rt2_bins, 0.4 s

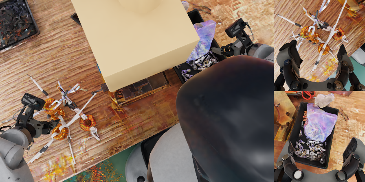R 353 -345 222, 77 22 -60, 25 -97 -3, 121. L 369 405 237, 38 -38 -84, -74 -68 -2, 88. Camera 147 136 1174, 17 -8 -98, -44 -90 0

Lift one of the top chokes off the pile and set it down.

0 128 128 128 128 128 128 0 108 142 94 138 149 99 71
